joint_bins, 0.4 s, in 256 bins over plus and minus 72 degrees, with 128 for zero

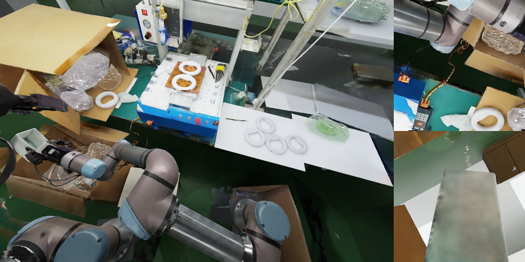R joints 148 -16 51 -214 -85 29, 402 619 152, 46 89 -1, -78 41 48, 60. L joints 71 -127 112 -102 -82 -16, 368 358 424, 49 -2 -87, 1 100 -2, 88. Camera 73 -1 760, 48 -13 -87, -13 -99 8

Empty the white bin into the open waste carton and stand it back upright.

131 90 165 154 106 108 60 128 128 128 128 128 128 255
